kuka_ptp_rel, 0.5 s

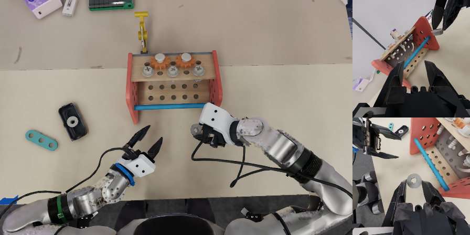R joints -72 -84 56 -27 79 45 28, 258 -74 145, 20 67 -71, 92 -37 -9, 32. L joints -21 68 -51 -53 -25 22 31, 251 42 133, 80 -58 -17, -57 -63 -52, 43. Camera 103 -6 847, 26 -1 -97, -2 -100 1

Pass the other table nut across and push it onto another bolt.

R: PTP_REL {A1 10.66, A2 11.14, A3 -5.42, A4 -5.12, A5 14.22, A6 -4.96, A7 -30.50}
R: GRIP(0.0)
L: PTP_REL {A1 2.25, A2 -0.25, A3 -3.13, A4 0.14, A5 5.51, A6 -0.91, A7 1.49}
L: GRIP(44.1)
